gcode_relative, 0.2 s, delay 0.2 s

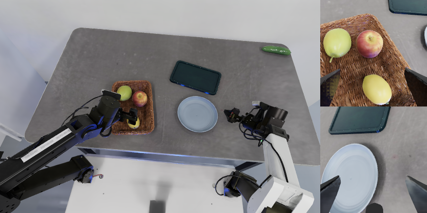R 294 -303 115, 66 40 -64, 3 -86 -51, 84. L 253 158 169, 69 -25 -68, -26 -96 8, 84. Camera -91 1 848, 47 2 -88, 9 -100 2

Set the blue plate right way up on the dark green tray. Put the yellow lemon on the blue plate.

T1 G91 G1 X2.8 Y-1.4 Z-3.2 A0.2 B2.6 C1.2 S83.6
T2 G91 G1 X1.3 Y-5.3 Z1.6 A1.3 B1.9 C-0.3 S83.6
